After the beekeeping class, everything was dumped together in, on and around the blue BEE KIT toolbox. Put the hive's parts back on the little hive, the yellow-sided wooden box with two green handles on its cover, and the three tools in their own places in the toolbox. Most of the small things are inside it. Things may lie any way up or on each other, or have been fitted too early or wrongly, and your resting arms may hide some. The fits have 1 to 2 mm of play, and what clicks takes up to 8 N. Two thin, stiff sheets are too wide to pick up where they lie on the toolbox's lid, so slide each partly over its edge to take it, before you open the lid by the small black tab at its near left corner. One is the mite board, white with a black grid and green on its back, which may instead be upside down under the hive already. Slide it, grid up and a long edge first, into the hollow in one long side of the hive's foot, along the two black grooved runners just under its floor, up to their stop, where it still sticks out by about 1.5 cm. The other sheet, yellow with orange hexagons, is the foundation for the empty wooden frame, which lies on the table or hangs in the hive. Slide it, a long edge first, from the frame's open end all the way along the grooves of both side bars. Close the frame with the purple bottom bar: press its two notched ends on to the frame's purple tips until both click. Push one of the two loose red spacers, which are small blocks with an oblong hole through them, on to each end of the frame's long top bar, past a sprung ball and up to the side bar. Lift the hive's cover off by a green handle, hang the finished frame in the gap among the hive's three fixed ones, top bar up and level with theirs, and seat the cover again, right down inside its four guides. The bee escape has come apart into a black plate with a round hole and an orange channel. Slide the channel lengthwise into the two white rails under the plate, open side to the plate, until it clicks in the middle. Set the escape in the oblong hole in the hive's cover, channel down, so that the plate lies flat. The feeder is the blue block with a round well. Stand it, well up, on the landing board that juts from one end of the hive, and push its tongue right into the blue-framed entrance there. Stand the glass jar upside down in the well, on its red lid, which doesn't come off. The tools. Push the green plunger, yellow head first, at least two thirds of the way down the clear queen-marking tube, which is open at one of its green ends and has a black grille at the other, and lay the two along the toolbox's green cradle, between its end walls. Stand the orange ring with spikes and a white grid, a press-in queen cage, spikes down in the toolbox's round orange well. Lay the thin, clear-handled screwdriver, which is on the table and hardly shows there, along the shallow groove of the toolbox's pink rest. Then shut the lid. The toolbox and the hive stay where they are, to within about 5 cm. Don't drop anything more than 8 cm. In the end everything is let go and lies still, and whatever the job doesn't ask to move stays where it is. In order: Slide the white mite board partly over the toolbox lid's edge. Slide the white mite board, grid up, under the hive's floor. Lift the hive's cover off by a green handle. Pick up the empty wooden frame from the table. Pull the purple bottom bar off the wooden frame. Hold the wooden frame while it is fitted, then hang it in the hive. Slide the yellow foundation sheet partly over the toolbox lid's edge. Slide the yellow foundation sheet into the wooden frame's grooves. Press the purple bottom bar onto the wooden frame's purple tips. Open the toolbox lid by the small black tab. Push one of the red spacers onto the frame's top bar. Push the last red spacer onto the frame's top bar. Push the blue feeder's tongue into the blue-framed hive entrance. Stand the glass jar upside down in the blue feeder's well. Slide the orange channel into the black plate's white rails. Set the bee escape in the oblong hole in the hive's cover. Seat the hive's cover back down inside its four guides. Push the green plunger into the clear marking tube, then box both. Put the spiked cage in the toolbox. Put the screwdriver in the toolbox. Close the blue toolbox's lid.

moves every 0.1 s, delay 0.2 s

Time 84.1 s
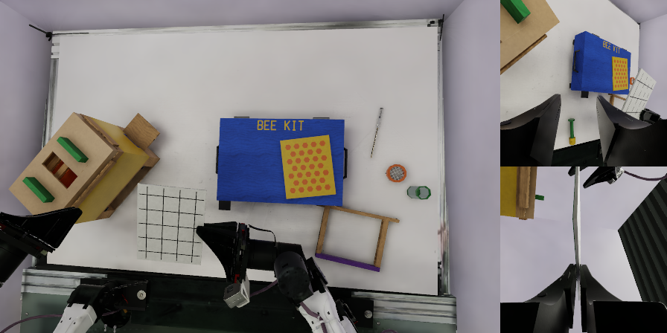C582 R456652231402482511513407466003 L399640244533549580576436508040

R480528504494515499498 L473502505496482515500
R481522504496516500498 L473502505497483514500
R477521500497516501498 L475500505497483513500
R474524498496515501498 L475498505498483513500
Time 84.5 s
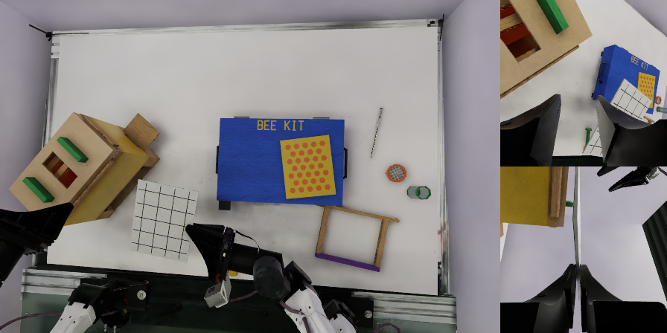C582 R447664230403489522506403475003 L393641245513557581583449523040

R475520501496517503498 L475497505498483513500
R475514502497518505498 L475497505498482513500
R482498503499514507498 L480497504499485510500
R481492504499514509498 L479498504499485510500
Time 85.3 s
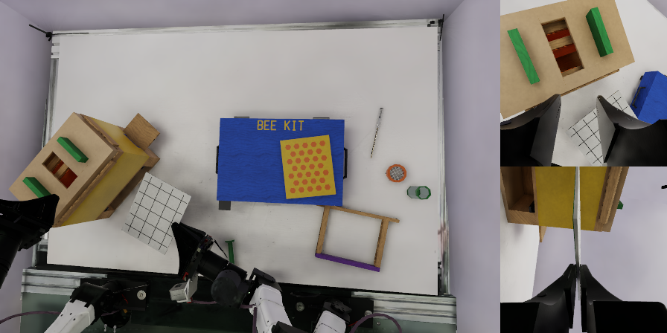C582 R430685229411500546493401488003 L382642248482562576585471544040

R476504500495512508498 L474502503499481513500
R476505499494512508498 L472503503500480514500
R477508499494512507498 L471504503500479516500
R481502499495509507498 L477503502501483513500
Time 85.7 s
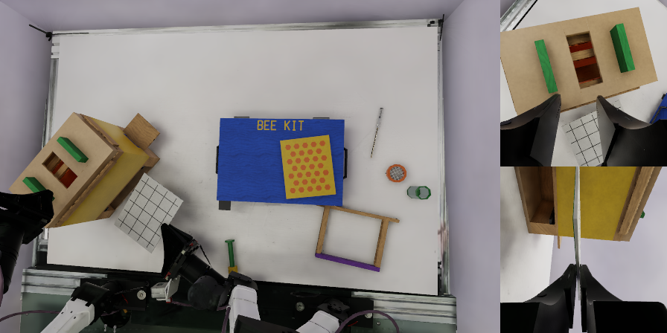C582 R422692227417504555491401494003 L378644249466561572582482554040

R482507497495507505498 L478506502500484513500
R485510498495506503498 L479509500499484513500
R486507498496504503498 L482508500499486511500
R486510496497502503498 L484510501499488510500
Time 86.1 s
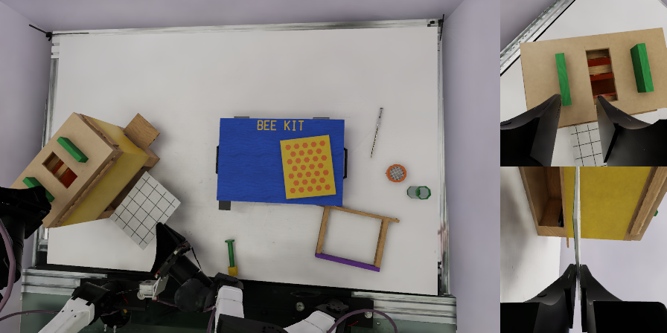C582 R416697228423504563494400499003 L372645250451557566576491564040

R488509496498501503498 L486509500500490509500
R488505497499501503498 L487507499500491508500
R489503497499500504498 L489506501502492506500
R490498496500498505498 L491504503502493505500
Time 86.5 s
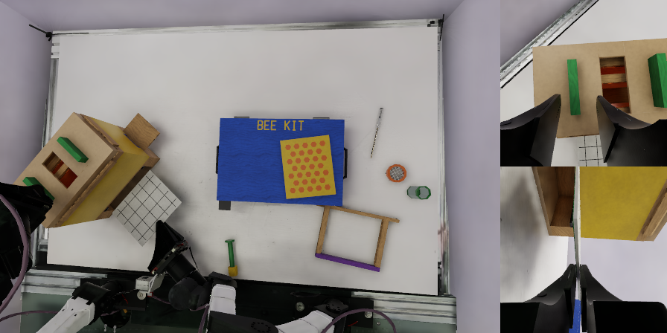C582 R414702228427506568493400502003 L369647250442555560571498570040

R491498496500498505498 L492506503502494504500
R491498496500497506498 L494505503503495504500
R490497497500497506498 L494505503503495504500
R490492497500497507498 L493503502503495503500
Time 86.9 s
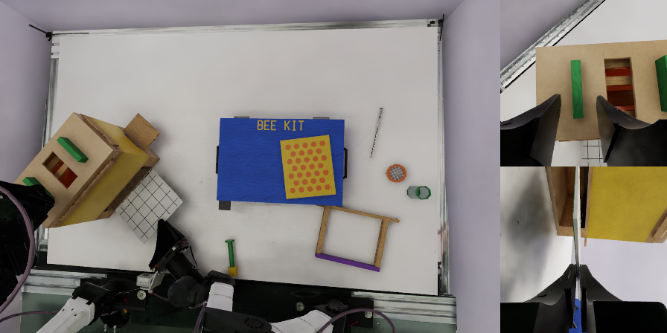C582 R413707229428509569491400503003 L367649250439554558570501572040

R490490497500497507498 L494499502503495503500
R490489497500497508498 L494498501503495503500
R490489497500497507498 L493498501503495503500
R491489497501497507498 L493498501503495503500
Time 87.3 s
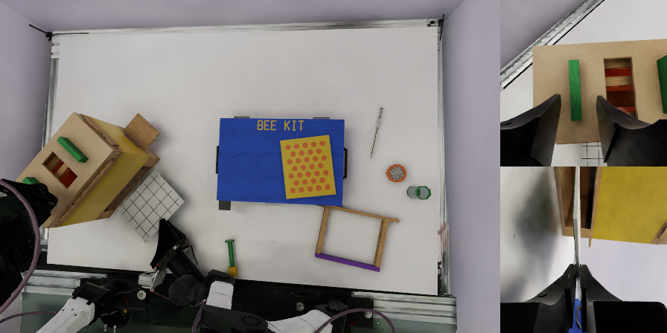C582 R413709229428509569490401503003 L367651251439554558570501572040

R491488497501497507498 L494499501503496503500
R491487497501497507498 L496500500502497502500
R491487497501497506498 L497500500
R491486497501497506498
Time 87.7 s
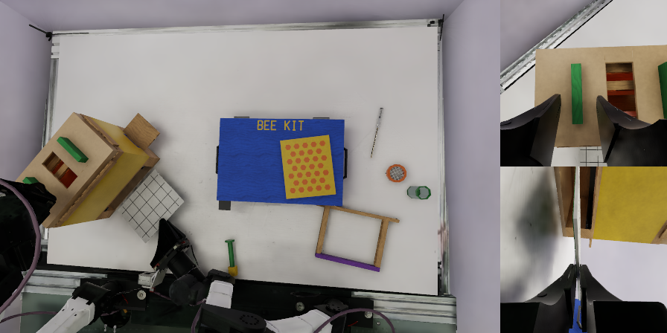C582 R413710229428509569491400503003 L366651251436551558568501574040

R492487497500497506498
R495491497500498504498
R497495497
R498497498
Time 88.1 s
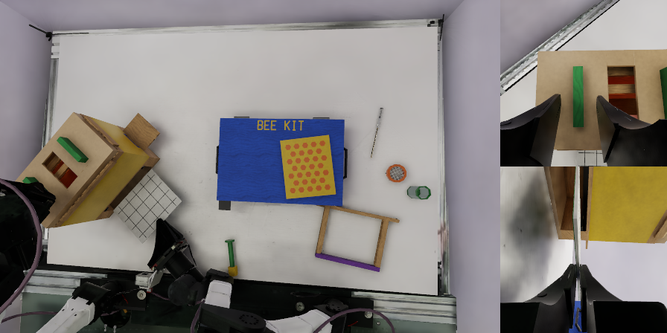C582 R412707229428505569495400503003 L366650251435550557567501575040

R498498498
R499498498
R499498499
hold
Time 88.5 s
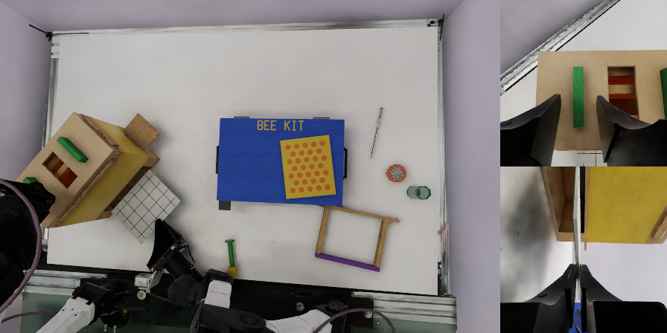C582 R411707229427505568496400503003 L366650251435550557566501575040

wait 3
R498498501
R496498502
R493498503500499500498
R492500503
R494502503
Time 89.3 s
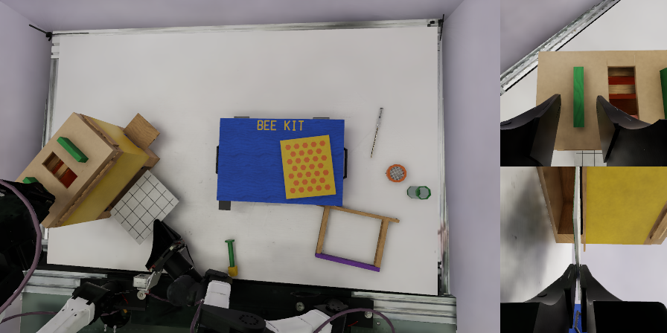C582 R410706229427504568497400503003 L366650251435550557566501575040

R498505503
R501508503499500497498
R502508504499500497498
R502508504499500497498
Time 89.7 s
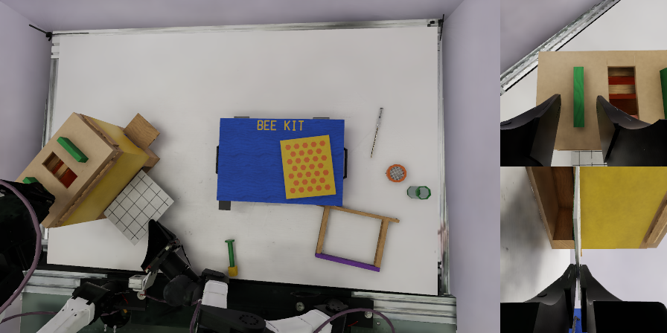C582 R408704229426502567500400502003 L366650251435550557566500575040

R502508504500501497498
R502507503500501497498
R502505502
R502505502
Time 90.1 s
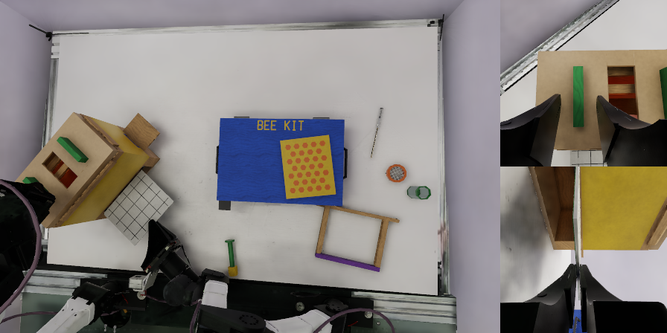C582 R408705228425503566499400503003 L366650251435550557567500575040

R501504501
R501503501
R501503501
R501503501
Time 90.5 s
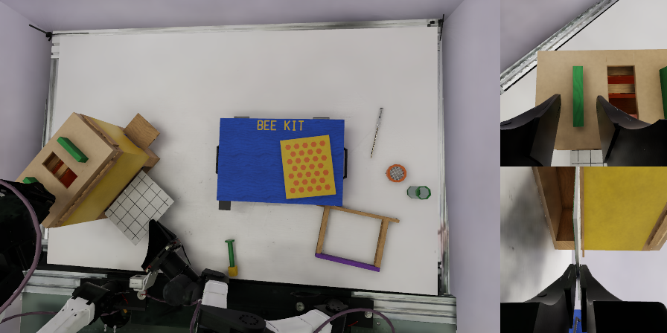C582 R408705228425504566498400503003 L366650251436550557567500575040

R501503501
R501502501
R501502500
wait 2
R501501501
R501501503
R502501505
R503501506500501500498
R502500504
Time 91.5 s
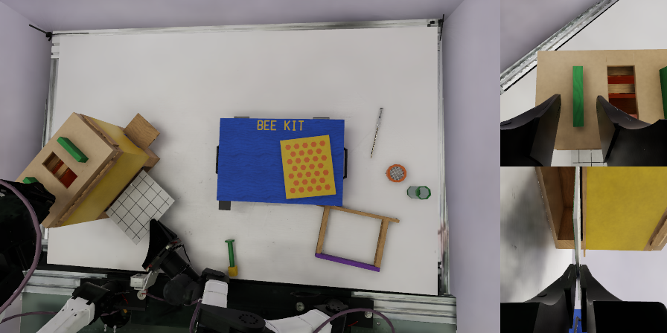C582 R408706229426504567497400503003 L366650251436550557567500575040

hold
hold
hold
R499499498
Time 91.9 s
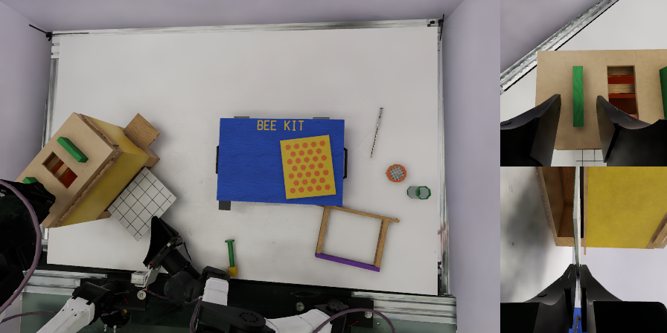C582 R409706231426505568497400503003 L366650251436550557567500575040

R498499497
R498499497
R499499498
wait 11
R497499500
R495499500
R495499500
R496500500
R498502500
R499503499
R499503499
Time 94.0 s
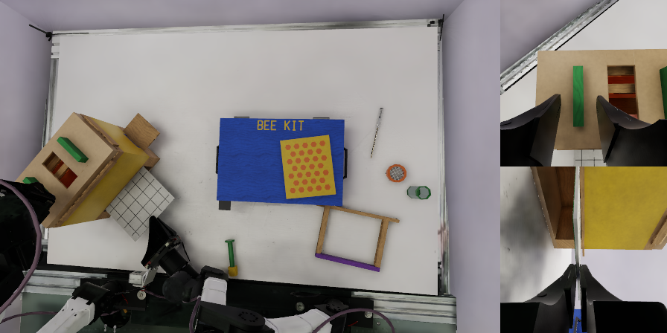C582 R408706231426503568498400503003 L366650251435550557567500575040

R499503499
R499502500
hold
hold
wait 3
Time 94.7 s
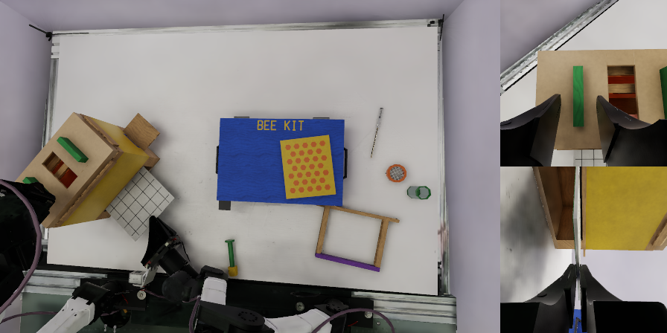C582 R407706231426504568497400503003 L366650251435550557567500575040

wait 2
R498501501
R496502502
R494503504501499500498
R494505505
R496505505
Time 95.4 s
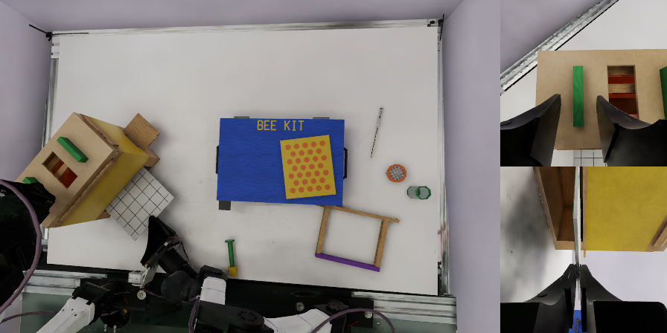C582 R407706231426504568497400503003 L366650251435550557567500575040

R498504504
R499503502
R500503501
R500503501
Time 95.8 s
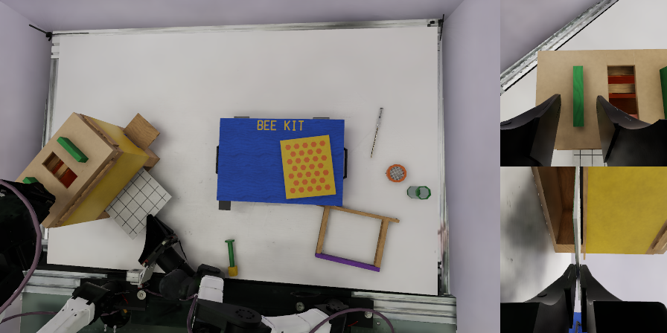C582 R405707232427503568497400502003 L366650251435550557567500575040

R500503501
R499503500
R500503500
R500503500
R500503499
R500503499
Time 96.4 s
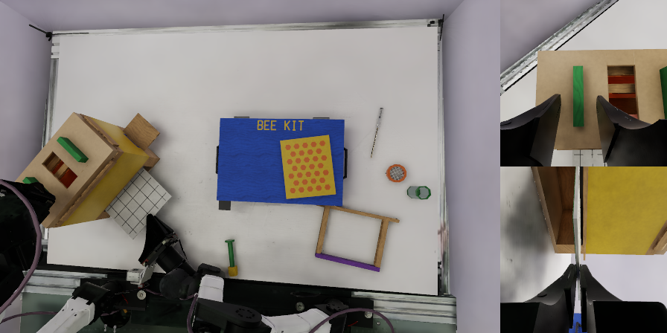C582 R405707232426503567497400502003 L366650251435550557567500575040

R500503499
R500503499
R500503499
R498503502
R496504505500500500498
R492504508
R488504510
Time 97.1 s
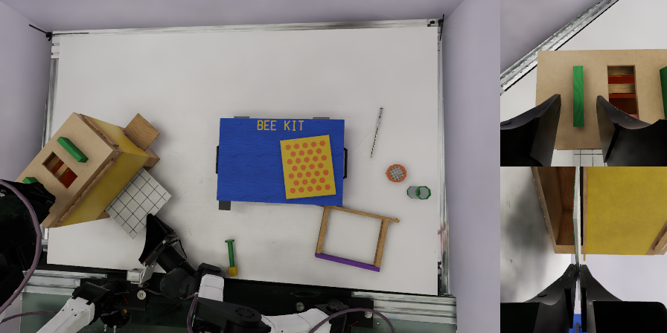C582 R405707232426503567498400502003 L366650251435550557567500575040

R487503511
R488503511499501500498
R489503509
R493503506
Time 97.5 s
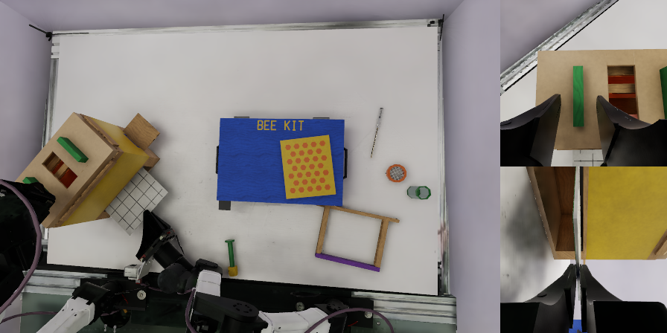C582 R402707234426501567499400501003 L366650251435550557567500575040

R494502506
R494502506
R492501507
R492501508
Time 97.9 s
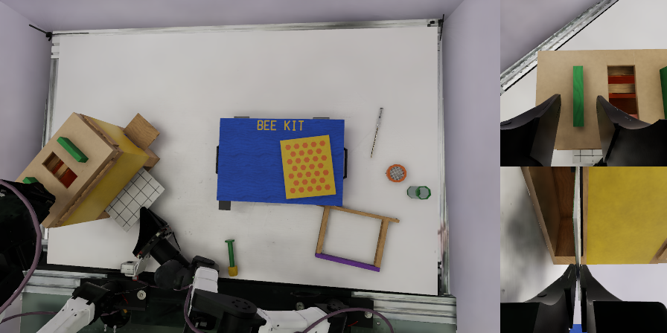C582 R400707237426500567500400500003 L366650251435550557567500575040

R493501506500501499498
R496501504
R498501502
R499501502
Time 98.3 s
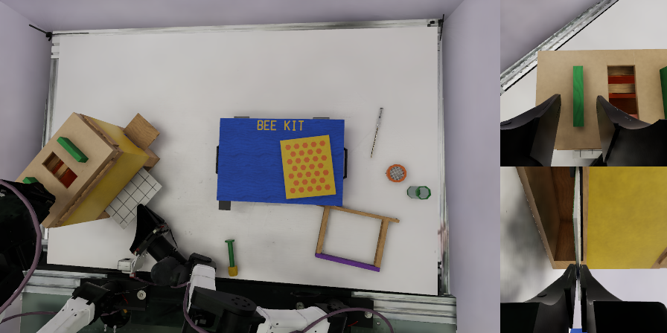C582 R398707239426500567500400500003 L366650251435550557567500575040

R499501502
R499501502
hold
hold
hold
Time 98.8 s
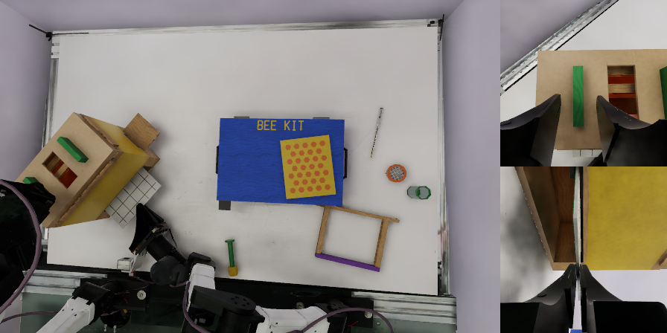C582 R397707239426500567500400500003 L366650251435550557567500575040

hold
R498501503
R496501505
R492501508
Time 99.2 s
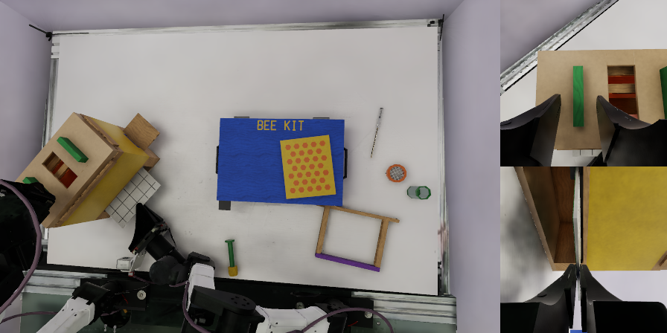C582 R397707239426501567499400500003 L366650251435550557567500575040

R489501510
R486501512
R485500513
R486500512
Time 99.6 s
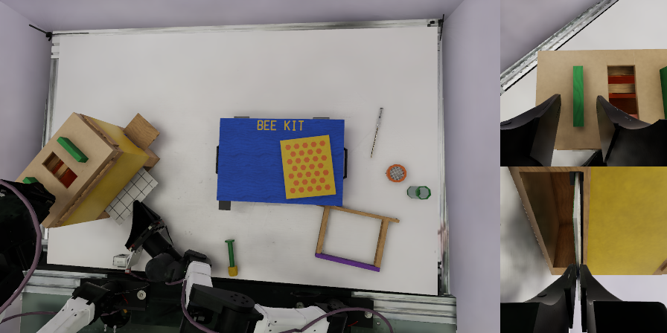C582 R394707241427501568499400500003 L366650251435550557567500575040

R488499511
R491500508
R492499506
R493499505
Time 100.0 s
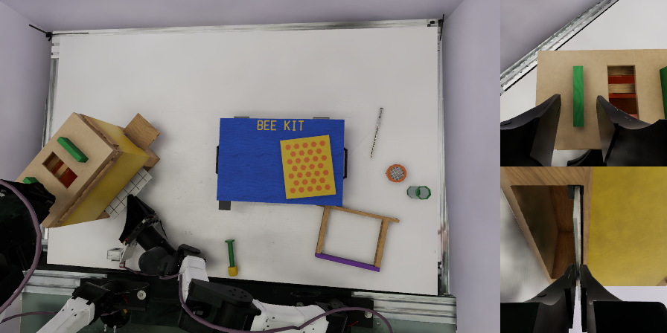C582 R390707245427501568499400500003 L366650251435550557567500575040

R493499505
R492498506
R492498506
R494498505
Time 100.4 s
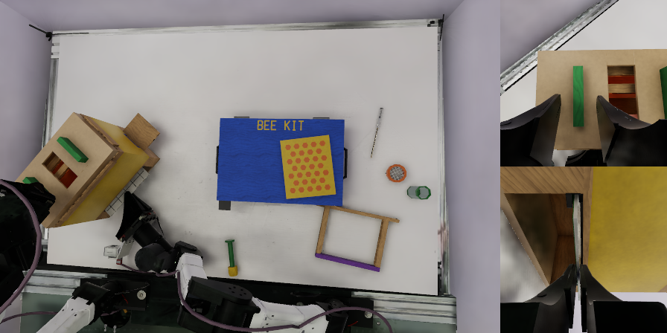C582 R388707247427501568499400501003 L366650251435550557567500575040

R496498503
R497498501
R497498501
R497498501
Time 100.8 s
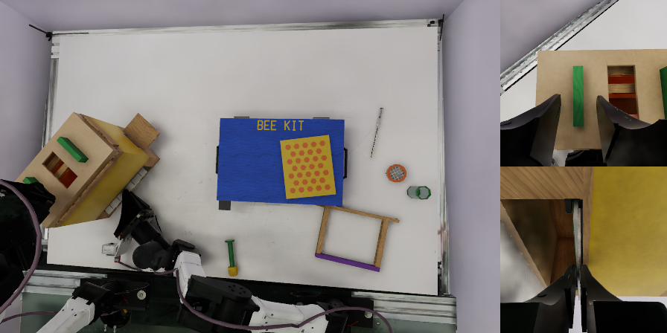C582 R387707248427502568499400501003 L366650251435550557567500575040

R497498501
R497498501
R497498501
R497498501
R497498501
R497498501
R497498501
R497498501
R497498501
R497498500500498501533
R497498501500498501533
R498497501500499501528
R501495501
R502494501
R502494501501501503500
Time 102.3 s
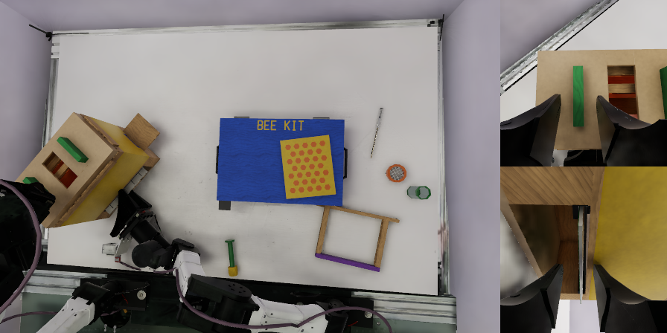C582 R386708248425503567497400501035 L366650251435550557567500575040

R502494501
R503493500
R504493498
R506493496
R508494494
R508495495
